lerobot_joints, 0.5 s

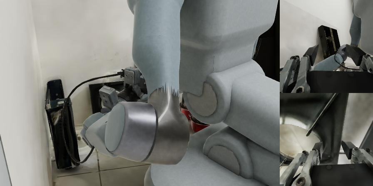R joints -50 81 -18 68 44 5 57, 559 -146 116, 79 -33 -52, -39 -92 1, 45. L joints 103 -57 -25 -107 -46 -36 75, 168 44 444, 20 -91 37, -98 -21 1, 69. Camera -484 672 762, 69 -59 -42, -65 -76 0
{"right_j1.pos": -49.9, "right_j2.pos": 80.7, "right_j3.pos": -18.1, "right_j4.pos": 68.1, "right_j5.pos": 44.0, "right_j6.pos": 4.6, "right_j7.pos": 57.2, "right_grip.pos": 45, "left_j1.pos": 103.5, "left_j2.pos": -57.2, "left_j3.pos": -24.9, "left_j4.pos": -107.5, "left_j5.pos": -46.3, "left_j6.pos": -36.5, "left_j7.pos": 74.8, "left_grip.pos": 68}

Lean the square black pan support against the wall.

{"right_j1.pos": -49.5, "right_j2.pos": 81.0, "right_j3.pos": -18.0, "right_j4.pos": 67.2, "right_j5.pos": 44.0, "right_j6.pos": 5.6, "right_j7.pos": 56.8, "right_grip.pos": 0, "left_j1.pos": 103.5, "left_j2.pos": -57.2, "left_j3.pos": -24.9, "left_j4.pos": -107.5, "left_j5.pos": -46.3, "left_j6.pos": -36.5, "left_j7.pos": 74.8, "left_grip.pos": 69}
